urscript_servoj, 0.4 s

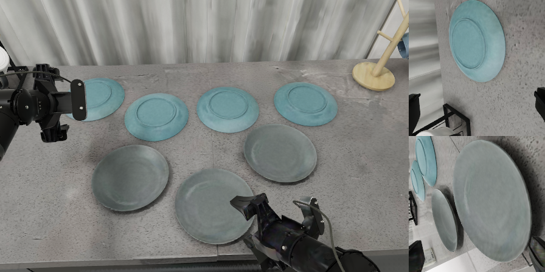R joints 36 64 -30 4 5 87, 254 -98 85, 65 51 -56, -45 -34 -83, 98. L joints -2 105 -95 -1 37 88, 521 308 151, 73 4 -68, -68 -4 -73, 98. Camera 13 -5 657, 62 -2 -78, -3 -100 0
servoj([0.6328, 1.1204, -0.5305, 0.0739, 0.0902, 1.5245]) # right
rq_move(1) # right
servoj([-0.0342, 1.8313, -1.6600, -0.0142, 0.6525, 1.5421]) # left
rq_move(2) # left

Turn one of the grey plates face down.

servoj([0.6419, 1.1849, -0.5022, 0.0746, -0.0079, 1.5179]) # right
rq_move(0) # right
rq_move(0) # left
